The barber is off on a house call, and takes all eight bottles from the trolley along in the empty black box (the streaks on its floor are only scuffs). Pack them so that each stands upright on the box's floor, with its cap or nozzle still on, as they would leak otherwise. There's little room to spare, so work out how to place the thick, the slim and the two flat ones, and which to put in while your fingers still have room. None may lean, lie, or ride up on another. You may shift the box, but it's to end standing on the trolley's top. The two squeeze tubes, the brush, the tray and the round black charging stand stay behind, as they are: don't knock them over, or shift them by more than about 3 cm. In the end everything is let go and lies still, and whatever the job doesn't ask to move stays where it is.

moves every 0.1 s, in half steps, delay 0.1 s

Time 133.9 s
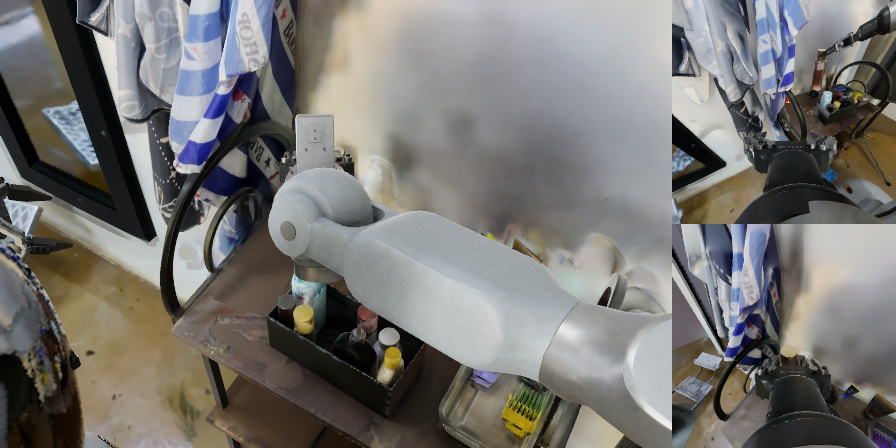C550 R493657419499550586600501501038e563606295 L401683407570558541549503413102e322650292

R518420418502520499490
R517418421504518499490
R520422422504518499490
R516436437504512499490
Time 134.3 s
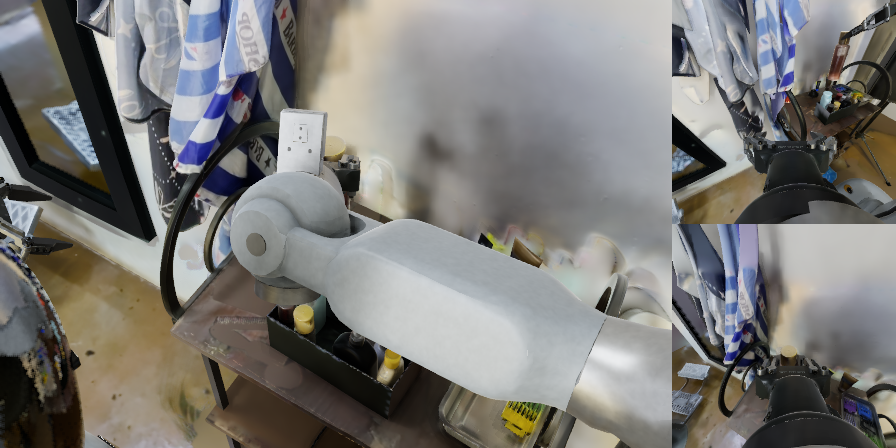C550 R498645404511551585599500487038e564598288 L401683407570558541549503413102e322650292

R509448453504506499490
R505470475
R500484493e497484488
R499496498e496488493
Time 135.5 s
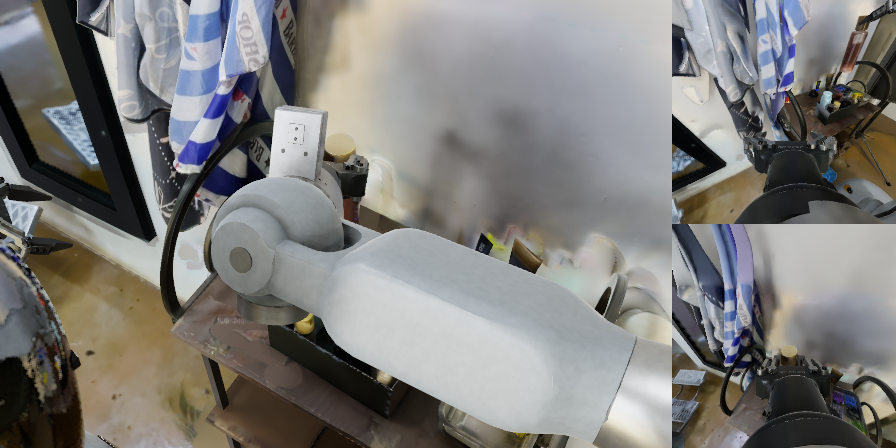C550 R501635394517549585598500480038e564592281 L401683407570558541549503413102e322650292

R500526500
R500552500
R498578497
R495582496496498501490e497508517
R492580496e494504516
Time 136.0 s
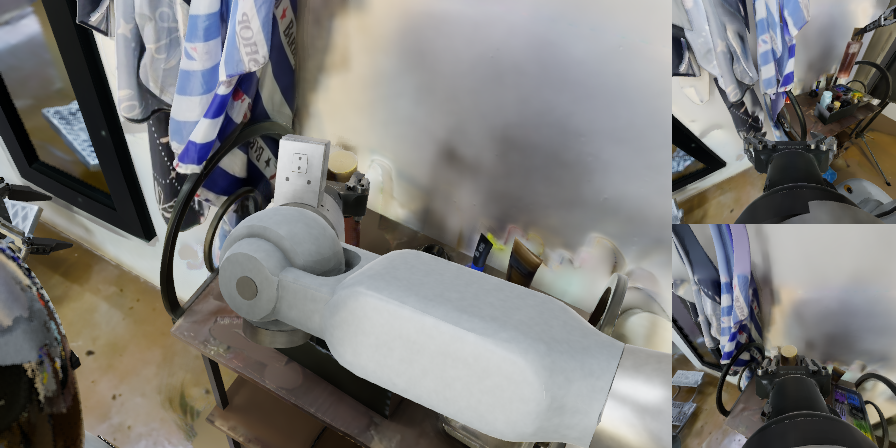C550 R501644394517548586598501480038e565595283 L401683407570558541549503413102e322650292

R498576497
R495580496
R496584493497500502490
R494582494
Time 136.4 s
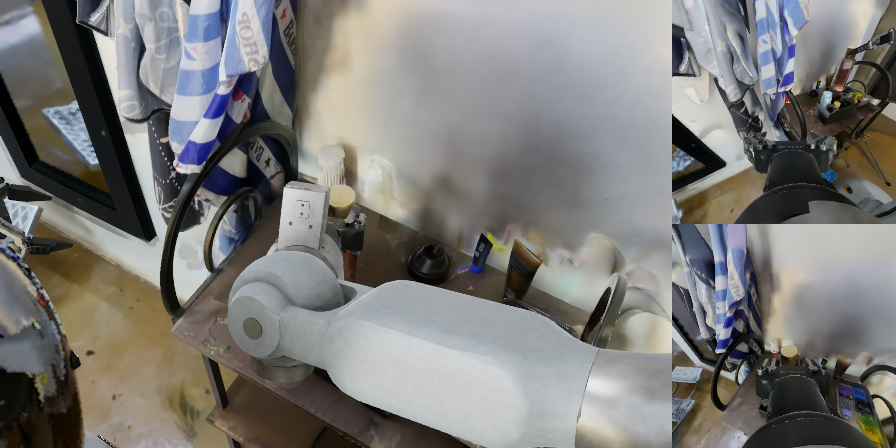C550 R501658394517549586598501480038e565598287 L401683407570558541549503413102e322650292

R497582495e493518526
R497572495e491512523
R498570497
R496574498
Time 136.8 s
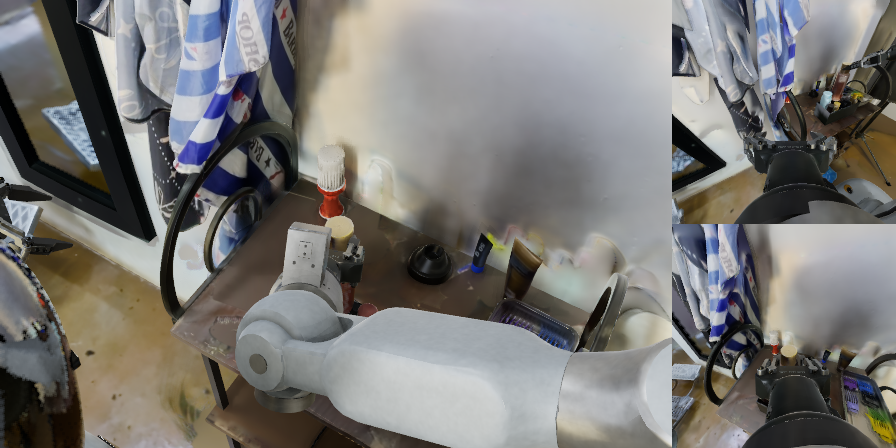C550 R501672394516549586598502480038e564602292 L401683407570558541549503413102e322650292

R498580497
R499578498
R499572498
R498566497
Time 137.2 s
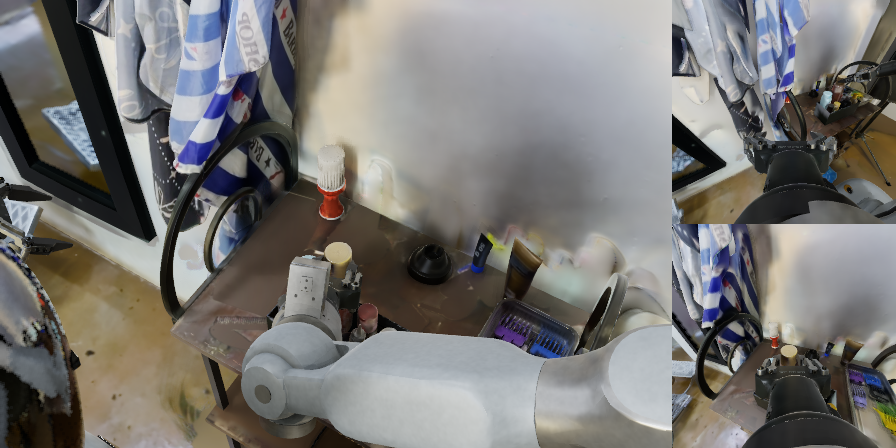C550 R500687394516549586598502480038e563609297 L401683407570558541549503413102e322650292

R499554498
R499546498e503536508
R500534500e505532504
R501530497
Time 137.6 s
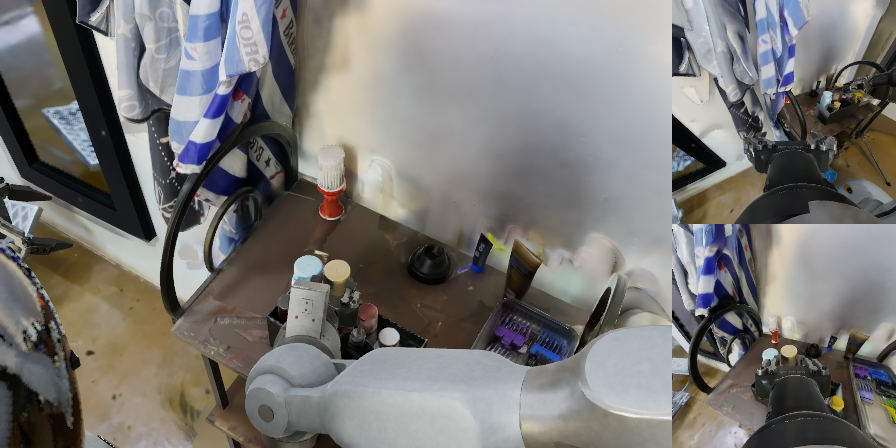C550 R500696394516549586598502481038e562615300 L401683407570558541549503413102e322650292

R502518499
R500512500
R500506500498500501514
R499504498498500501509e507514496
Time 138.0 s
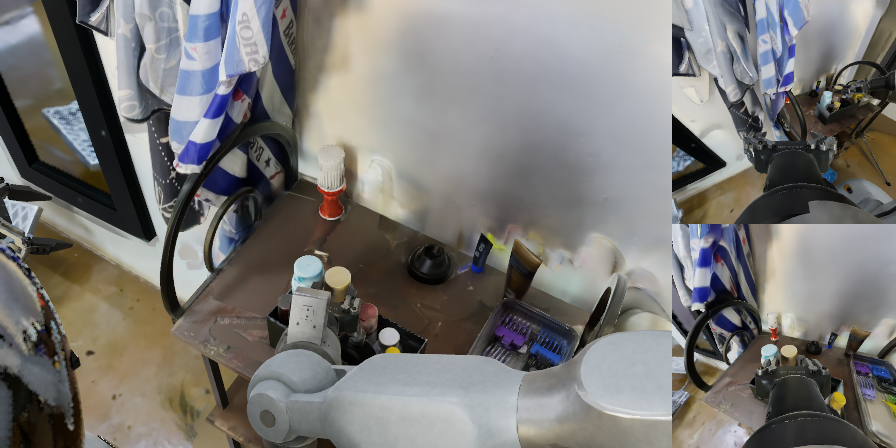C550 R500699394516550585598502480039e563618300 L401683407570558541549503413102e322650292

R500502500497500499506e508516494
R501506497
R499480496
R497456492
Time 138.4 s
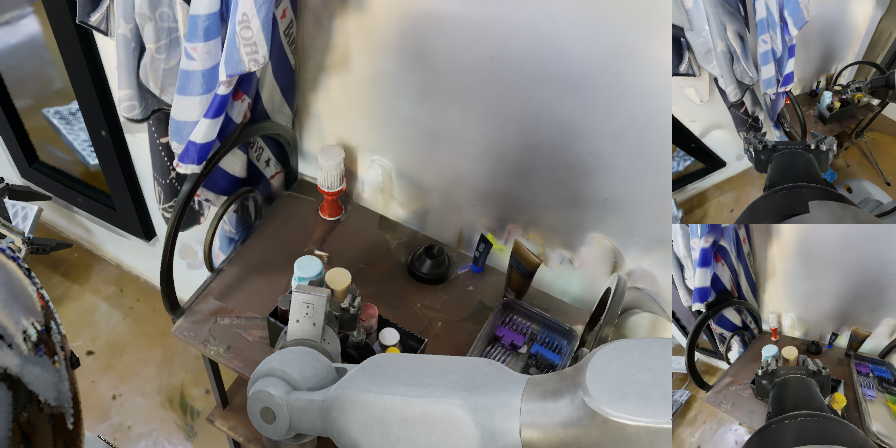C550 R500699394516550585598502481046e563619300 L401683407570558541549503413102e322650292

R481428474502498499510
R468420456500498500510
R451422441500498500507
R447426435
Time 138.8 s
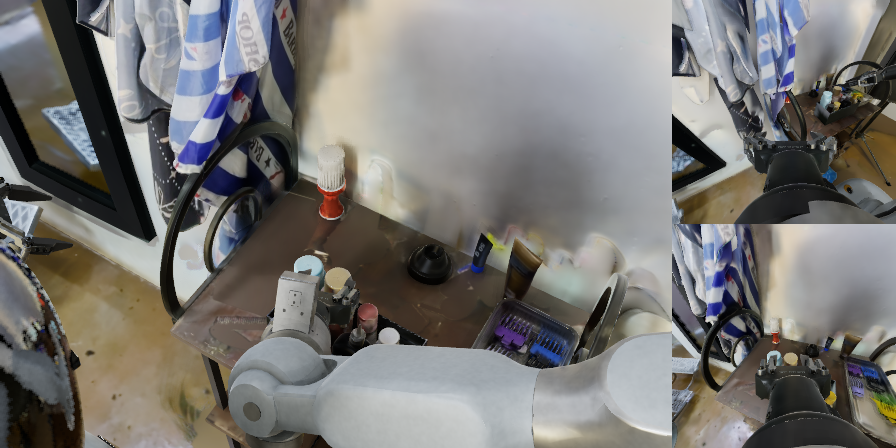C550 R497685387517551584598502479055e563611297 L401683407570558541549503413102e322650292

R442440435e468436509
R448448443e462426508
R470468469
R484488491
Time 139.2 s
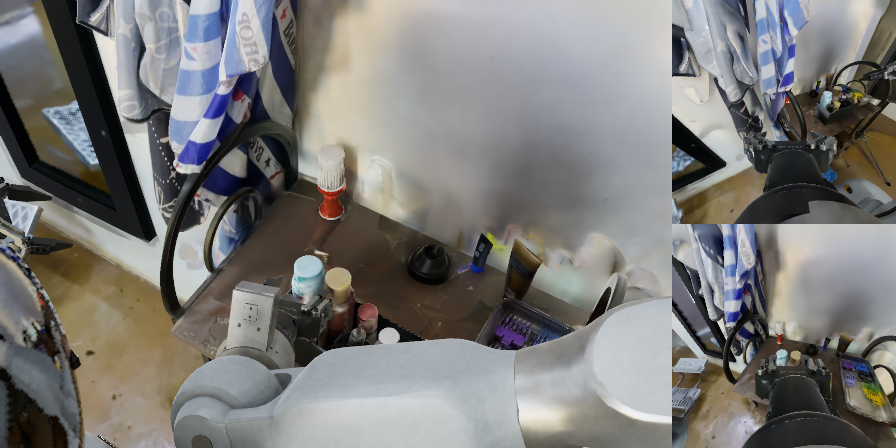C550 R488674376517550585598502479055e558600299 L401683407570558541549503413102e322650292

R496500498
R496500498
hold
hold
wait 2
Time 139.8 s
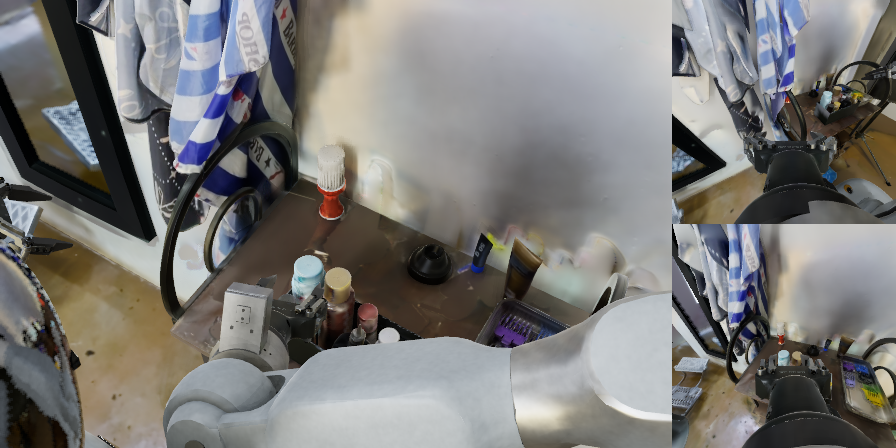C550 R487673376516550585598502480055e557599299 L401683407570558541549503413102e322650292

hold
hold
hold
hold
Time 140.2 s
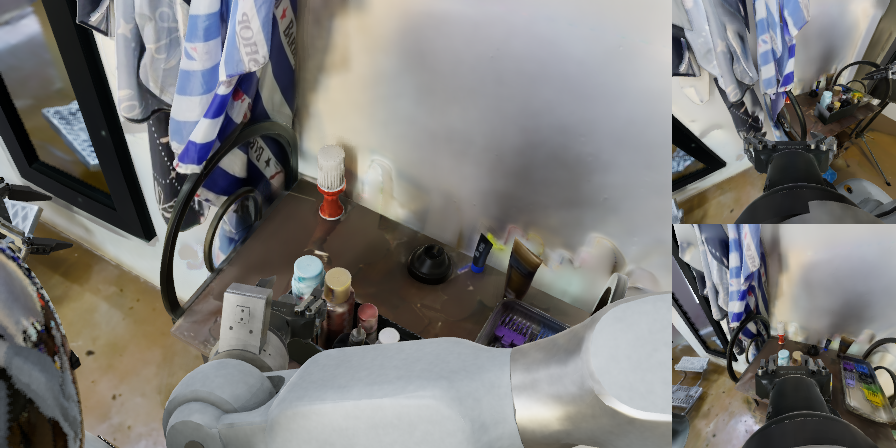C550 R487673375516550585598502480055e557599299 L401683407570558541549503413102e322650292

hold
hold
hold
hold
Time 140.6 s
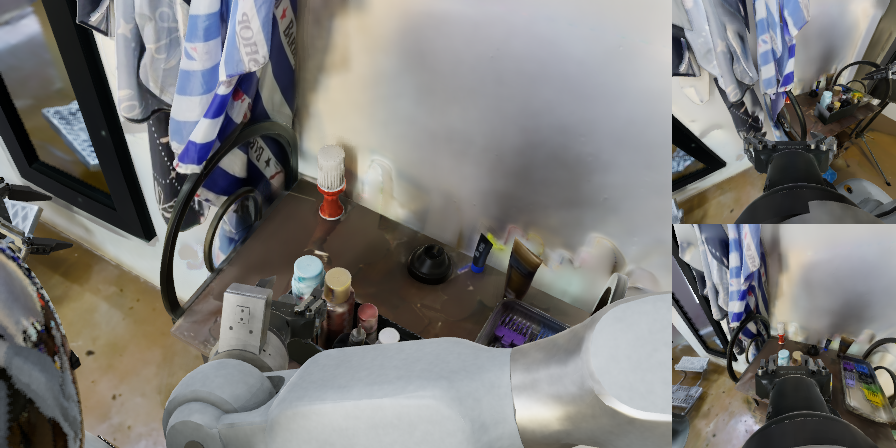C550 R487673375516550585598502480055e557599299 L401683407570558541549503413102e322650292

hold
hold
hold
hold
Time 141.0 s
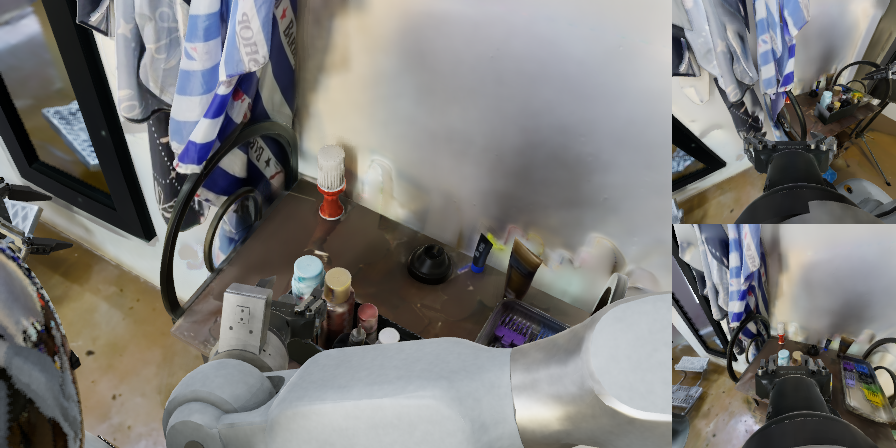C550 R487673375516550585598502480055e557599299 L401683407570558541549503413102e322650292

done
